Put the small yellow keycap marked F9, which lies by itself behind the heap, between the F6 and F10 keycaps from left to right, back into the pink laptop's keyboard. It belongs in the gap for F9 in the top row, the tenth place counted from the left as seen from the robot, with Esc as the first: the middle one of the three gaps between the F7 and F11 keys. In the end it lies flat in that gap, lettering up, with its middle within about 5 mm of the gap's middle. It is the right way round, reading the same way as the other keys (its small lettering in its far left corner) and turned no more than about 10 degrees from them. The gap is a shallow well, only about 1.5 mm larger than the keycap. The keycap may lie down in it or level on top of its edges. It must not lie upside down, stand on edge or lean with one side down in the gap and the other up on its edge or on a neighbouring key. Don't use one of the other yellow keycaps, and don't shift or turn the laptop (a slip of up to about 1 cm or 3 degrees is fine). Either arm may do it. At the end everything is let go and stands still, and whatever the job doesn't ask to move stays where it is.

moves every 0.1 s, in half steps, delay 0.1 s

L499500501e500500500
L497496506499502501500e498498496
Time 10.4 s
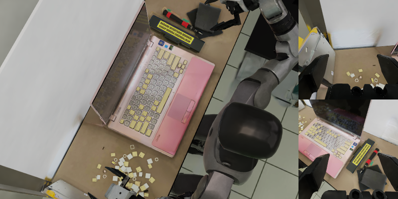C575 R541792391422561485485505599081e598782364 L460816274421529554556499583082e527828254

L495494512496504504500e497498492
L492488517495506509500e495496487
L490486523493508510500e494494486
L490484529495508512500e491492481
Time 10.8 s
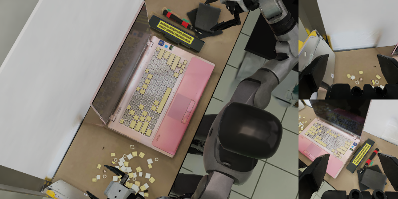C575 R541792391422561485485505599081e598782364 L459815276421528554557503582082e527828253

L489482536495510512500e491490478
L492482541496510513500e490488475
L493484543496510510500e489486474
L496486545500510508500e487484472
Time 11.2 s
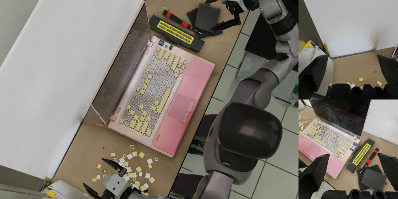C575 R541792391422561485485505599081e598782364 L457812281422525557560511579082e525826249

L496490543502508504500e486482471
L499494543503506503500e487480472
L502504537503502497500e487478472
L503510532505498494500e489478471
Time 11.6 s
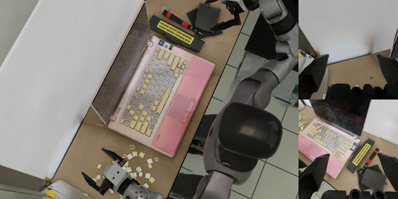C575 R541792391422561485485505599081e598782364 L457812288423524559563513576082e523823244

L505520524505494488500e490476472
L506526517505492483500e490476472
L506532505503488479500e490474475
L505540494500484476500e490474475
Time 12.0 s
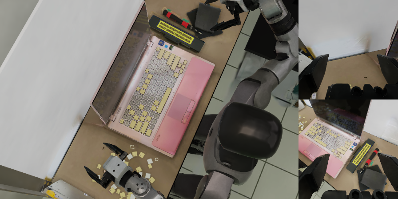C575 R541792391422561485485505599081e598782364 L458816292423529557561508578082e522819239

L505542486499480475500e493476478
L505546477497478473500e493476480
L506548470495476473500e495476482
L507546466493476475500e495478482
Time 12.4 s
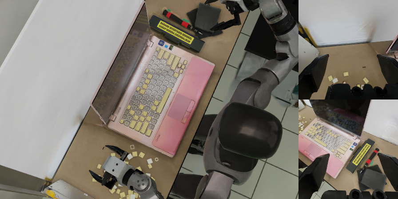C575 R541792391422561485485505599081e598782364 L460825290423543548553502585082e520814235

L507540463492476476500e495480485
L505534464492478479500e495482487
L506528467494482483500e495484490
L503518473494484489500e498488493
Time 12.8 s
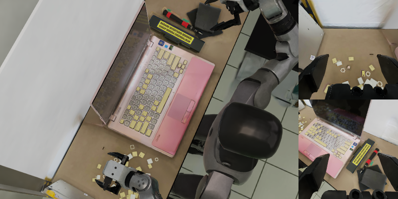C575 R541792391422561485485505599081e598782364 L462833285425556535543500590082e520811232

L499506480497488494500e498492496
L495498487499494499500e499496499
L491490492
L490490493
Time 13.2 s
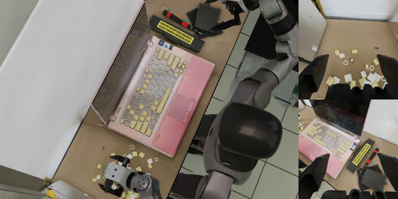C575 R541792391422561485485505599081e598782364 L463836282427561530539500592082e520810231

L490488493
L490488493
L490488493
L490488493
L490488493
L488488492
L488488492
L488488492502496504500
L490486493502496504500
L490486493
L490488493
L490488496
L490488496
L490488493
L490488493
L490488493
L490486493
L490486493
L491490495
